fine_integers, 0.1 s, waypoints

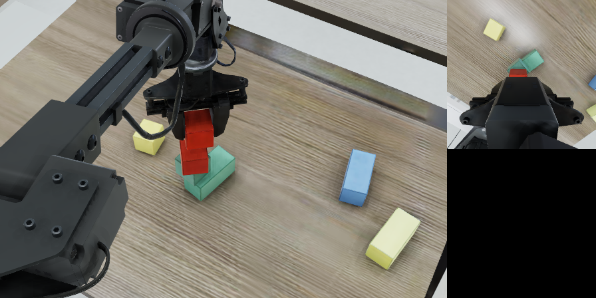R 295 71 125, -2 1 -100, 64 -77 -2, 28. Camera -12 -136 589, 51 29 -81, 50 -87 0
29542,7149,12531,-29426,-10641,245,2840

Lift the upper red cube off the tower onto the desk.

29631,7130,13072,-29494,-10624,-300,0
